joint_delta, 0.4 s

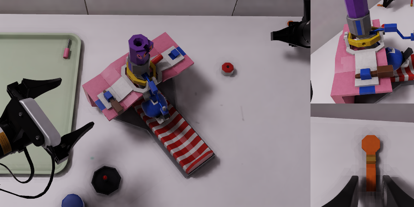R joints -4 138 -99 1 26 -10, 566 -336 17, 50 2 -87, 7 -100 1, 21. L joints 5 79 -19 70 -53 -25, 284 162 198, 63 -70 -34, -77 -62 -16, 98. Camera -28 -8 864, 43 2 -90, 2 -100 -1

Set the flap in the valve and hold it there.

R503504496498499505499 L500500500500500500502
